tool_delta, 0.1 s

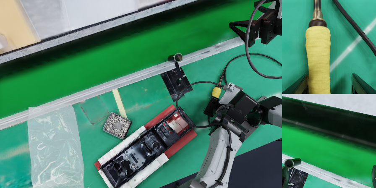R 285 451 335, -56 55 63, 75 2 66, 98. L 294 732 149, 21 85 48, 91 1 -42, 50. Camera 760, 0 97 25, 100 0 0

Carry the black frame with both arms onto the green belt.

R500500500 L515495441501505496501
